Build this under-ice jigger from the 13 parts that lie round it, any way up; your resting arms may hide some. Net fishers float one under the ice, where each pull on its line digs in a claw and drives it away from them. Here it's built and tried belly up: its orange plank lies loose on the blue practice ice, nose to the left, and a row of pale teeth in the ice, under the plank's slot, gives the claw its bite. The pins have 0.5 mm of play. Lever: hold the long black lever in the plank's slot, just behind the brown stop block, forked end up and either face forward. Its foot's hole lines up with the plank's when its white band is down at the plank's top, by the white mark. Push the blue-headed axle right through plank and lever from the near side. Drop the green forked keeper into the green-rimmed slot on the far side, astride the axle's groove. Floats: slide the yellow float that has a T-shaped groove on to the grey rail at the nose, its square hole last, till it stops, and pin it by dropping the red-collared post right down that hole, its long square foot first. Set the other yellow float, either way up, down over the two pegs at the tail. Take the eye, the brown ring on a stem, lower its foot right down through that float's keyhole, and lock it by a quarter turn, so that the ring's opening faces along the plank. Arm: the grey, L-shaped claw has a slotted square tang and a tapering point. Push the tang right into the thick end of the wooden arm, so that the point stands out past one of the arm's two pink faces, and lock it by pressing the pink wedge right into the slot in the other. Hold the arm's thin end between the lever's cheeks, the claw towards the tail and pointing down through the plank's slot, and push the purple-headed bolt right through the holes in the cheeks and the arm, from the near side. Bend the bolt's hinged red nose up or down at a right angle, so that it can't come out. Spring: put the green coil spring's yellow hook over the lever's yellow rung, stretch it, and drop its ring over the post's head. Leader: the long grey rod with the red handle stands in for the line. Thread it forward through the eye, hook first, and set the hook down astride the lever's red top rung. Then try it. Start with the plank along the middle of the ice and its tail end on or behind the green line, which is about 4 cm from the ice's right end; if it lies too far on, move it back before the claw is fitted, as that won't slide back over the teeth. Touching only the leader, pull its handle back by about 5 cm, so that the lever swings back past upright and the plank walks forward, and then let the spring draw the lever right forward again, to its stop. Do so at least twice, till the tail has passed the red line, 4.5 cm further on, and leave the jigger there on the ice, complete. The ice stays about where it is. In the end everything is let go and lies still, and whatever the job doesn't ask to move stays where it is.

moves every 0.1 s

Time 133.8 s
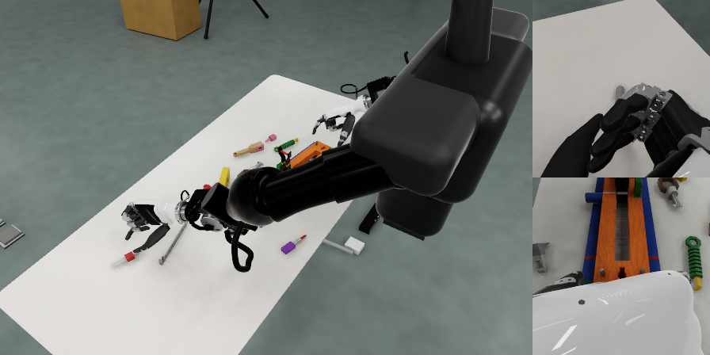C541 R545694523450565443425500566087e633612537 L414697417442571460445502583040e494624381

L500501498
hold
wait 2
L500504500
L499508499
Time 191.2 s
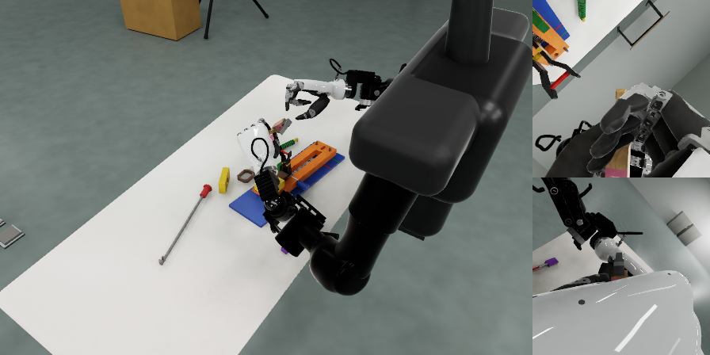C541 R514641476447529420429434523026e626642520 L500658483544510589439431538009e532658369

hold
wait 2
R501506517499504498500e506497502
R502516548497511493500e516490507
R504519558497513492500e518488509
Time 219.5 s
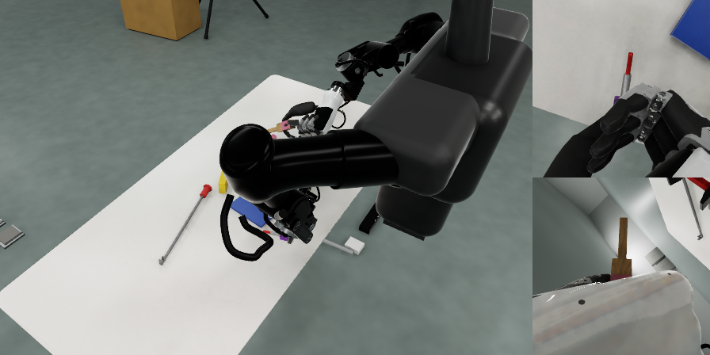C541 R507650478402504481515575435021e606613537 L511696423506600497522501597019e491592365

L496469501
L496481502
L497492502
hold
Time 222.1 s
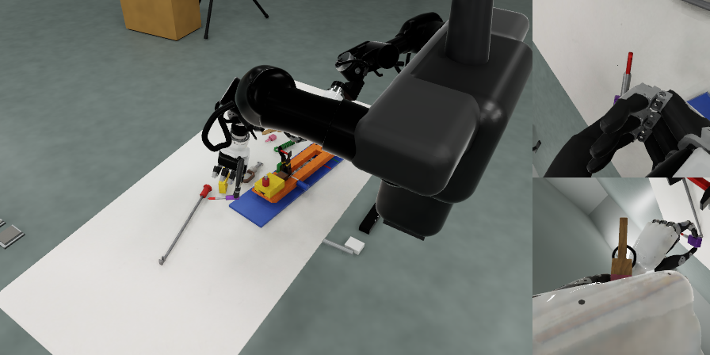C541 R507650478402504481515575435021e606613537 L477684446510579440491561579019e495588405

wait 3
R502498514504502501490
R503496529508503502490
R503494536510504502490
R504493535509503502490
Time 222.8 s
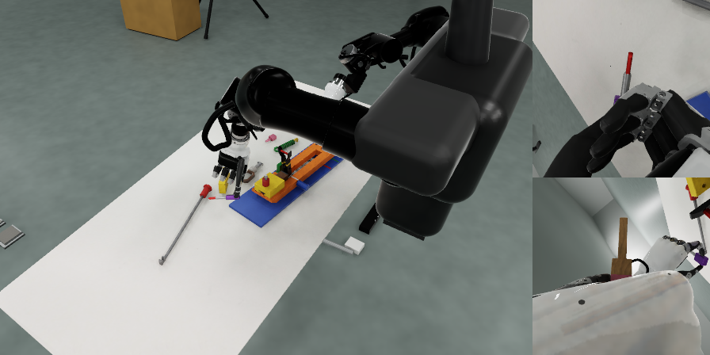C541 R509649488401503485511581443021e610609539 L477684446510579440492561579019e495588405

R504493536509503502490
R503494536509504502490e512480505
R504493536510504503490e511480504
R504493536510503503490
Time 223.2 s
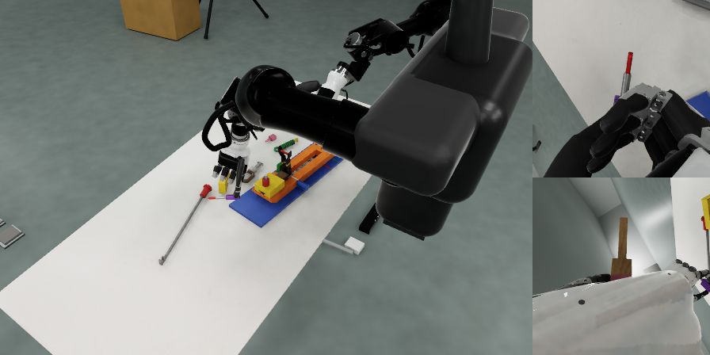C541 R510646502401502490506588454021e615602540 L477684446510579440492561579019e495588405

R504494535509503502490
R504494536509504502490
R504493537509504503490
R504493535509503503490
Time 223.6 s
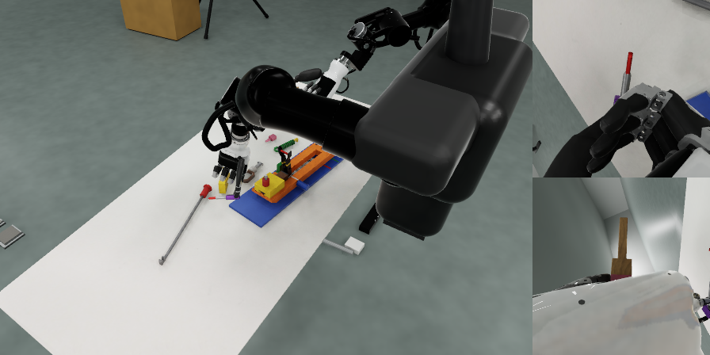C541 R512644516400499494501594465021e620598541 L477684446510580440492561579019e495588405

R504494535509503502490
R504494536509504502490
R504494536509504503490
R504493535509503503490
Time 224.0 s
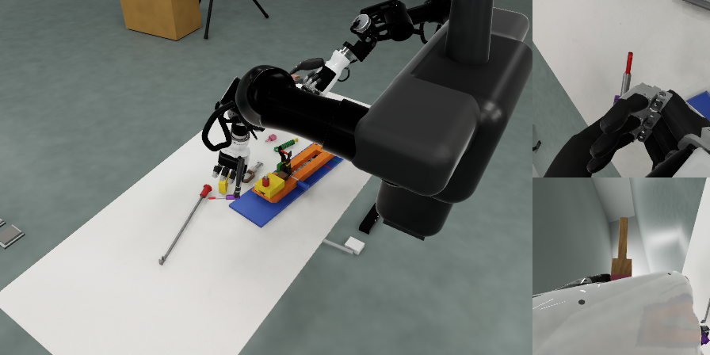C541 R514642530400496498497597478021e623595541 L477684446510580440492561579019e495588405

R504493536509503502490
R504493535509504502490
R504494535509504503490
R504494535509503503490
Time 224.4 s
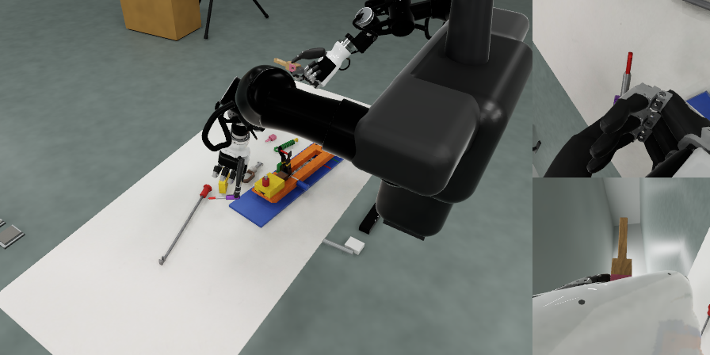C541 R515639544400493502493599491021e625593540 L477684446510580440492561579019e495588405

R504495533508503502490
R503496521505502501490
R502496516504502501490e499493500
R502496517505502502490e499493500
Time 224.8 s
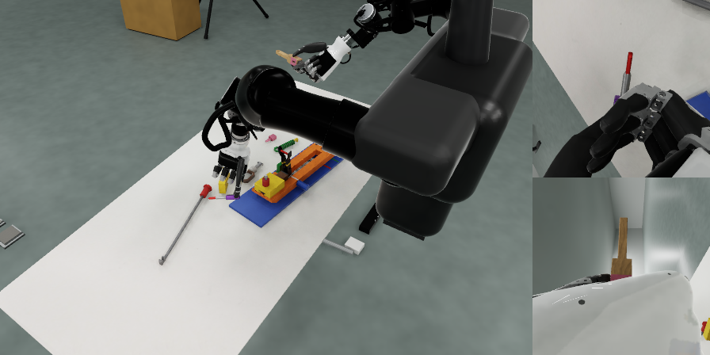C541 R516638552401491504491600498021e625591540 L477684446510580440492561579019e495588405

R502495518505502502490
R502497514504501501490
R501498511
R501498509502501501490
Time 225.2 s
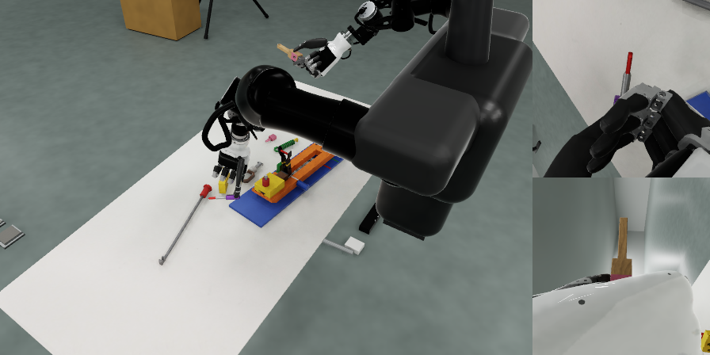C541 R517637558401489505489599503021e625591540 L477684446510580440492561579019e495588405

R500498508
R501498507502501500490
R501499508503501500490
R501498507
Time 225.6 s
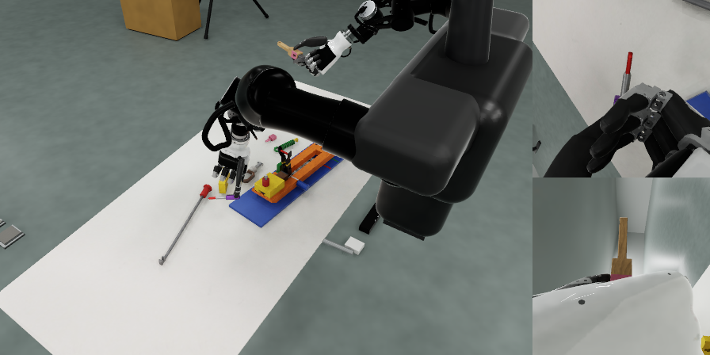C541 R517636560401489506489599506021e625591540 L477684446510580440492561579019e495588405

R501499505
R500499502
hold
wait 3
R503508488501496497490
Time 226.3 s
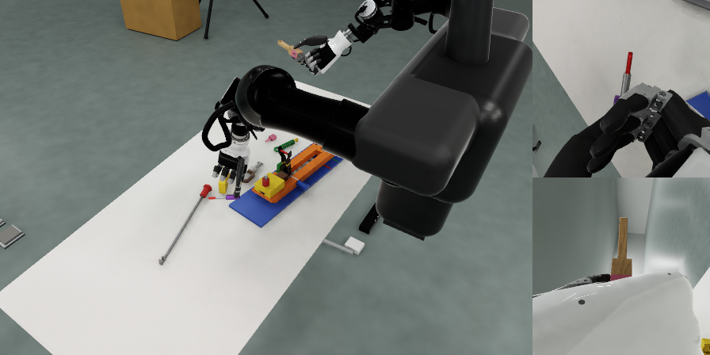C541 R518637560401489505490599507021e625591540 L477684446510580440492561579019e495588405

R507517477501493494490
R509521472500491492490
R506513483500495495490
R507512483500495495490
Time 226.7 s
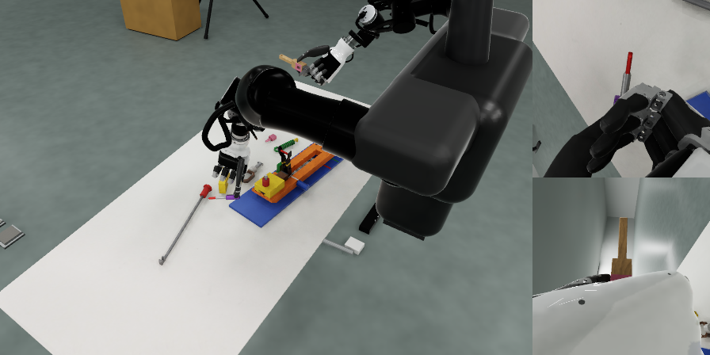C541 R520644551400498495498600507021e625590540 L477684446510580440492561579019e495588405

R511517477501493494490
R513521474501491492490
R509513484500495495490
R509512485502495495490e498492499
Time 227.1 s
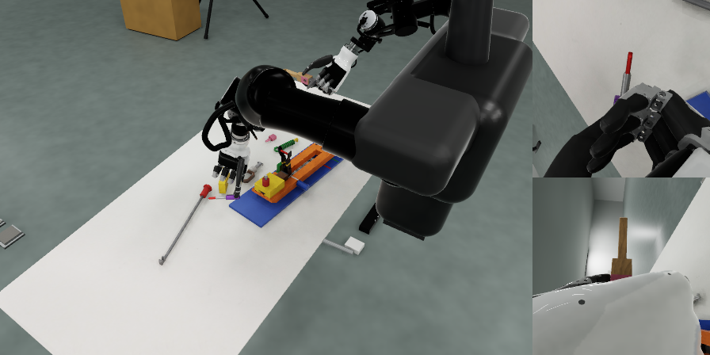C541 R525650543401507485506599509021e626590540 L477684446510580440492561579019e495588405

R514518479503493494490e498491499
R515519476503491494490
R517520478506491494490
R518521478509490495490
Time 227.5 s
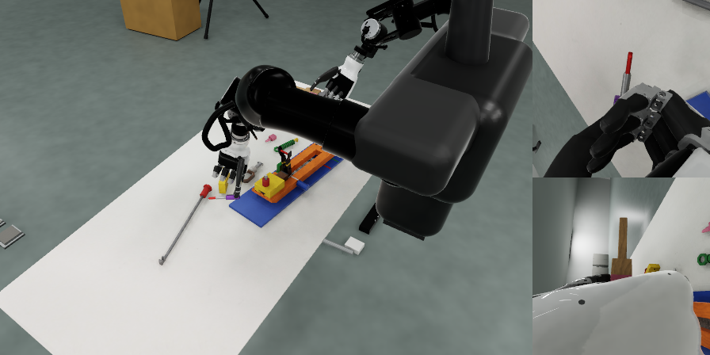C541 R531659534405517474513598518021e625587540 L477684446510580440492561579019e495588405

R515517483508492496490
R516516484509491497490
R520517482512489498490
R514511488507493499490
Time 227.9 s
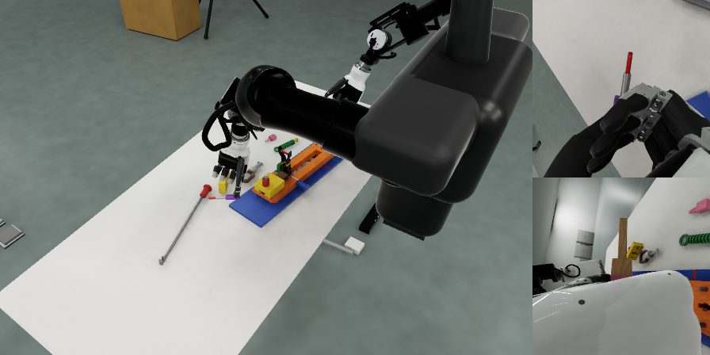C541 R538666527410525464513593533021e627587540 L477684446510580440492561579019e495588405

R517510489506492499490
R523514486510488498490e504492498
R517510489506492498490e501493499
R515505492507491500490
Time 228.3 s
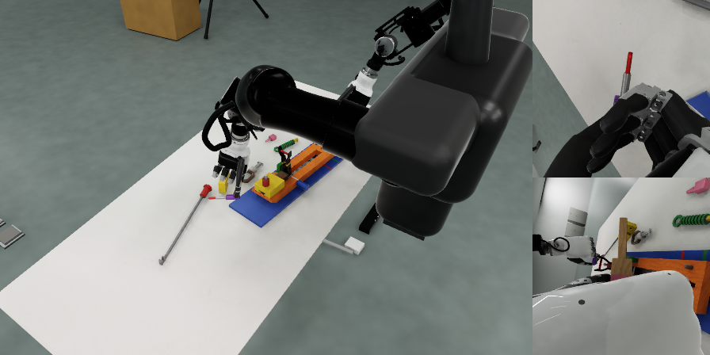C541 R545670522416531455509589545021e628585539 L477684446510580440492561579019e495588405

R521507491511488500490
R525507492511487500490
R522503497511487501490
R519500500512487502490
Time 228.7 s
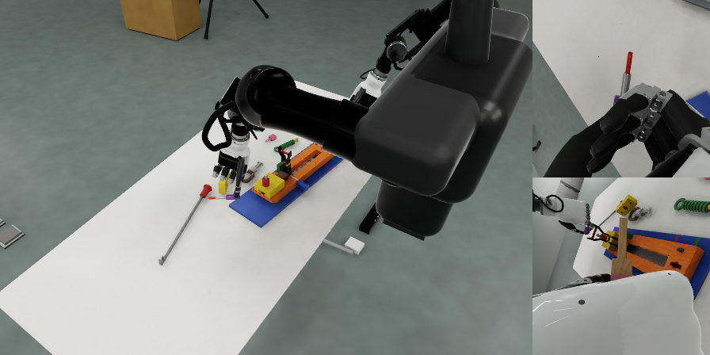C541 R554672520426540445498580560021e632583538 L477684446510580440492561579019e495588405

R517498500512486503490
R515496500511486502490
R514495500511486502490
R512493498511486503490
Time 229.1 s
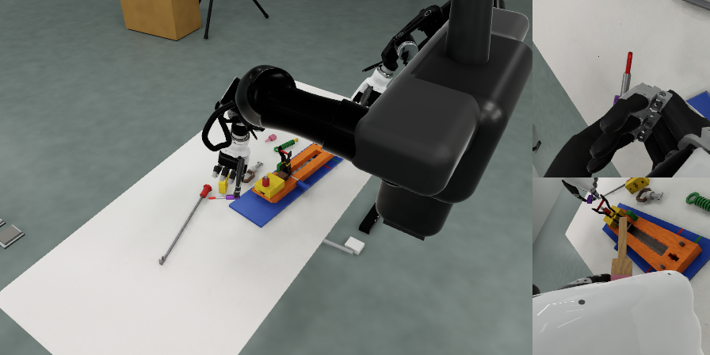C541 R560671519438548438481568571021e637580536 L477684446510580440492561579019e495588405

R511493496510486503490
R508492494509485502490
R507492492509485502490
R504493493510485503490
